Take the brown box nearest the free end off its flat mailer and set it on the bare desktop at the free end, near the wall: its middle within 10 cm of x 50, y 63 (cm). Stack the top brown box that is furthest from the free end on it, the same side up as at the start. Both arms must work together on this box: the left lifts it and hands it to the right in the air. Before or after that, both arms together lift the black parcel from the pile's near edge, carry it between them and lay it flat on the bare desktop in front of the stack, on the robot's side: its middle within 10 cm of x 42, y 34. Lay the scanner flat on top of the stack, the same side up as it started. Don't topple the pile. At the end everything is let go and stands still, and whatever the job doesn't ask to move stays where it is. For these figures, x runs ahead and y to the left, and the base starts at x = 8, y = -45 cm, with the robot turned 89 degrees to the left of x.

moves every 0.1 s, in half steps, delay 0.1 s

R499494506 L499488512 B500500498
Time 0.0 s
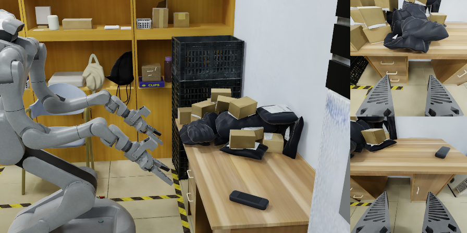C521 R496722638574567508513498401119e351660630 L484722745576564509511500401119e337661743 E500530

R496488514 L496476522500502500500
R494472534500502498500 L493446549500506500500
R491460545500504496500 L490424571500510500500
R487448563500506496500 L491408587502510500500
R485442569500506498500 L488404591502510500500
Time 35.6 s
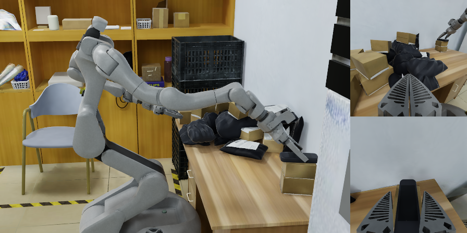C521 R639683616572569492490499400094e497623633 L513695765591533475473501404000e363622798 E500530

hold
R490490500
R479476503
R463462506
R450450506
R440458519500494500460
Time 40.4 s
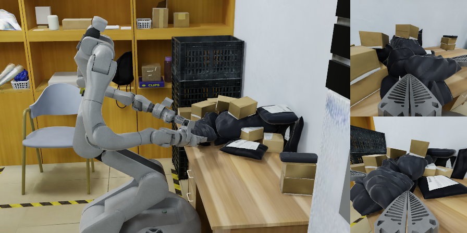C521 R543708715563536569574497433000e417660614 L528706759592533479478502403000e375637796 E500530

R482460513502494502500 L493466468
R479442507504494501500 L491446464
R475438504504494501500 L488440462
R473444506504494503500 L486446461e478488497
R476458510504496503500 L489460466e483494495
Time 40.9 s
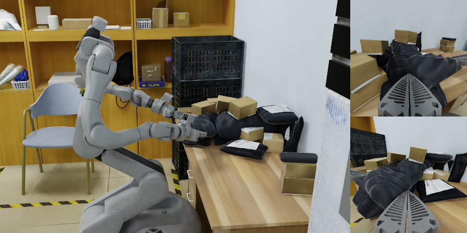C521 R542698713563536569575496434000e416658611 L527697757592534480478503403000e373634796 E500530

R478470513504496503500 L493472468
R481480515506494503500 L496482473
R483486520506494501500 L498488475
R482490522506494501500 L498492477
R482490522504494501500 L497492479
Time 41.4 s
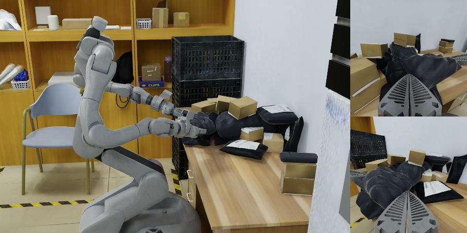C521 R541695711563537568574496433000e415658609 L526693755592534480478503403000e371633796 E500530

R482490522504494501500 L497492479
R482490522504494501500 L497492479
R482488522504494501500 L499490480
R482488522504496501500 L499490480
R487488506506496501500 L506490464496504499500
R489490492506498503500 L510490451496506499500
R498490461506500503500 L523488421496510497500
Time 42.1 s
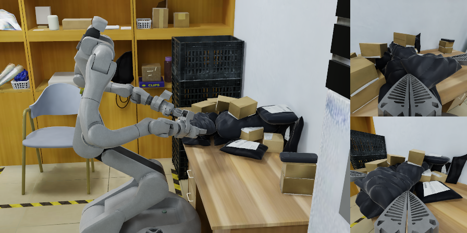C521 R541694709564536568574496433000e414657608 L527693753592534480478502403000e372634795 E500530

R504488436504502501500 L534486398496514497500
R505490420504504501500 L544482386498516498500
R503494415504506503500 L549480382499514496500
R503500415506506503500 L549482382499514496500
R505504416506504503500 L549486382496514497500
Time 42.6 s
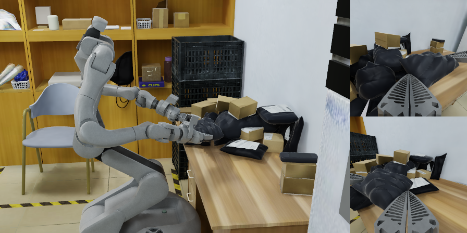C521 R548693685570536562568496427000e410653602 L535694730589535472469502405000e384643793 E500530

R505508418504504503500 L551492383496514497500
R507512418504504503500 L551494383497514495500
R507516418506504501500e490496500 L551498383496514497500
R509518418506506501500e493500505 L551500383496514497500
R509518418504506501500 L549500380496516497500
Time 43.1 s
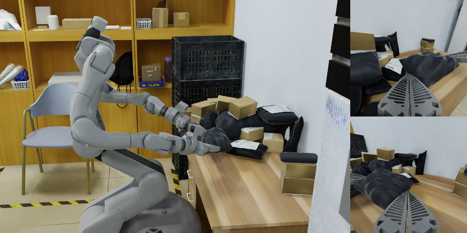C521 R554697658575536555561496420000e408651598 L546698703586535463460502408000e403654784 E500530

R511516419504506501500 L548502378496516497500
R515516417504506501500 L548502378496516497500e575522437
R517514418504506501500 L546500376496516497500e575516433
R522510414504506499500 L545500371494514497500
R524510415504506499500 L545500369494516497500
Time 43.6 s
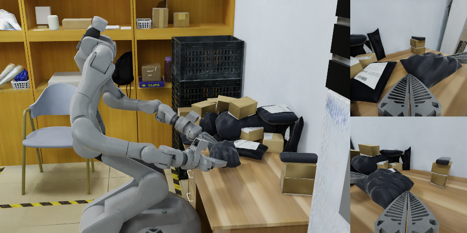C521 R559703631580537548552497415000e410651598 L558704678582535455451502413000e422659770 E500530

R526510415502506498500 L543500371494516497500
R527508417502506498500 L542498373496516497500
R523514431502504498500e541514513 L534504386496514497500
R521518447503502496500e544514515 L528508401494512497500
R517528470 L514518425496508497500
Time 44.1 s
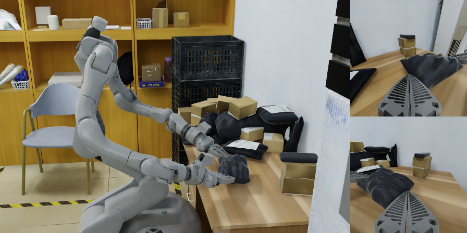C521 R564710606583537541545498411000e418652598 L568710653578535448444502417000e440657755 E500530

R512532486 L505524442496506497500
R510526500 L499520457496504497500
R509518509 L497514467496504497500
R503510517 L494508473
R501508520 L491506478
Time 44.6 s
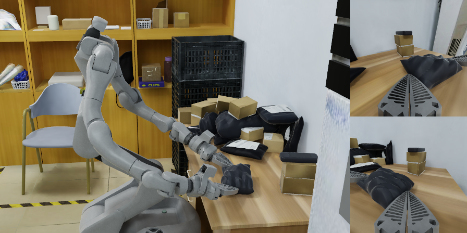C521 R567718600584536540544498410000e427654601 L571717646578533447443501418000e448654747 E500530

R499502522 L489502480
R498500524 L487502480500506502500
R496500524 L487502482500506502500
R496500524 L485502481
R496500524 L485502481
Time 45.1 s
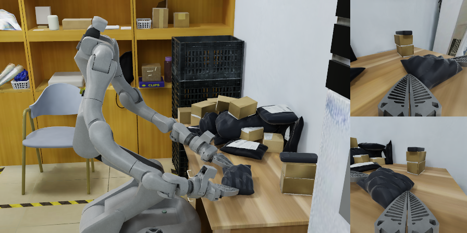C521 R567718599585535540544498410000e428655601 L572717645578533447443501418000e448653746 E500530

R496500524 L485502479
R496500524 L485502479
R496500524 L485502481
R496500515 L486502488
R495500507 L486502496
R495498491 L488502512
R496498475 L492502527
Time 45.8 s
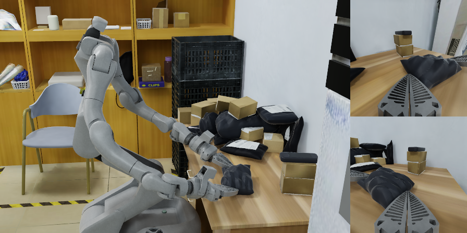C521 R566719599584535542545498411000e428654601 L571717646577533445442501419000e447654748 E500530

R489476466 L486482536
R484450463 L480464539
R464442472500502502540 L466448535500500500540
R455436475500502502540 L460442534500500500540
R454438481500500502540 L463440531500500502540
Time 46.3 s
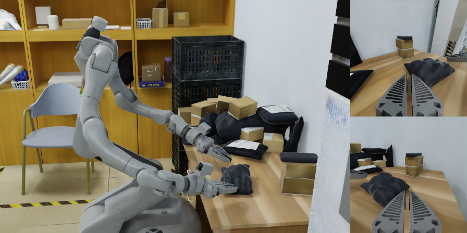C521 R562708592584534542545498411024e422651596 L566707653576532444441501420024e440657757 E500530

R458444483500498502540 L465440529502500502540
R464446486500498502540 L470442526502500500540
R466446486502500502540 L472446522500500500540
R475462490502500502540 L479462517500498500540
R483478495500500502528 L486476512500498500530
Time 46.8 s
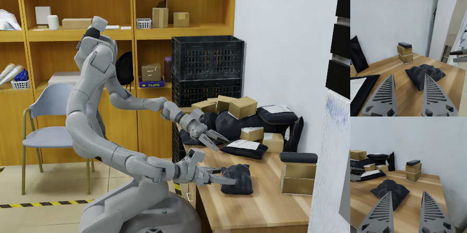C521 R553693588584535542546498411099e410644589 L558692659576533444441501420099e431659765 E500530

R492488497500500502513 L493492507500500502514
R498494498 L499498506
R503496496
R503494496
R503496496
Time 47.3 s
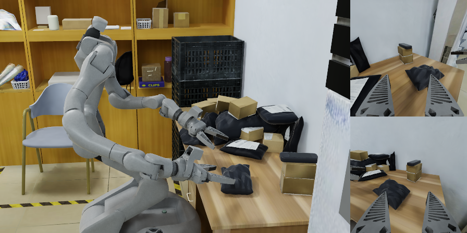C521 R551692588583536543546498411119e407643588 L557690660576533444441501419119e430659766 E500530

R503496496
R502496498
R502496498
hold
hold
hold
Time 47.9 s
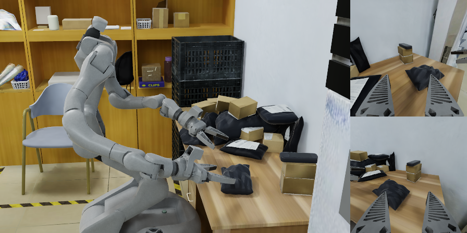C521 R551691588583536542546499411119e407642588 L557690660576533444441501419119e430659766 E500530

hold
hold
hold
hold
hold
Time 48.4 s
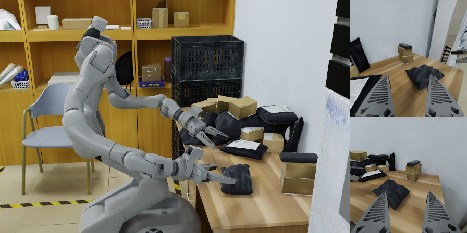C521 R551691588583536542546499411119e407642588 L557690660576533444441501419119e430659766 E500530

hold
hold
hold
hold
hold
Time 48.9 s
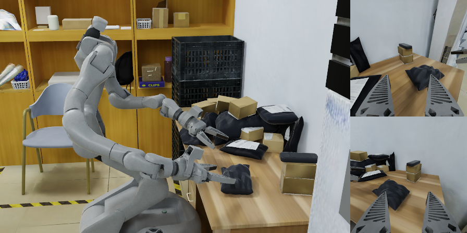C521 R551691588583536542546499411119e407642588 L557690660576533444441501419119e430659766 E500530

done
